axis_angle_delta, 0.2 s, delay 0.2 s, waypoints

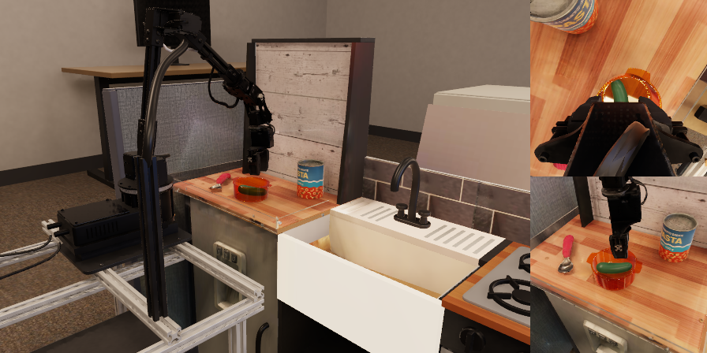R 294 29 71, 2 -8 -100, -88 -47 2, 41. Camera -329 -728 346, 62 73 -29, 76 -65 0

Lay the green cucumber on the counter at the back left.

position: -1.2 0.4 -0.3; rotation: 0.88 0.39 -0.27 2.9; gripper: 4.2
